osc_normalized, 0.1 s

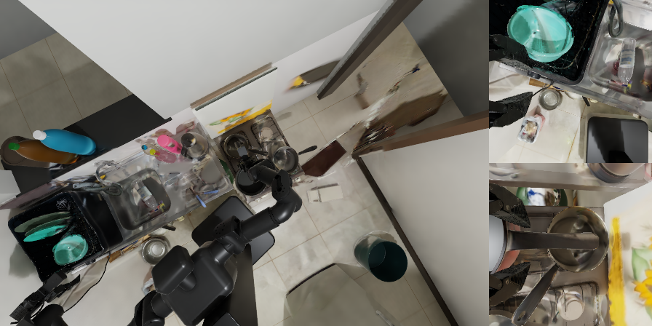R 244 -532 96, 31 -13 -94, -33 -94 2, 59. L 392 513 345, 10 -6 -99, -99 -7 -9, 39. Camera 136 -428 1480, 7 -6 -100, -68 -73 0

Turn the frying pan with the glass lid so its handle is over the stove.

[-0.029, -0.025, 0.052, -0.015, 0.013, 0.018, -0.29, 0.000, 0.000, 0.000, 0.000, 0.000, 0.000, 0.16]
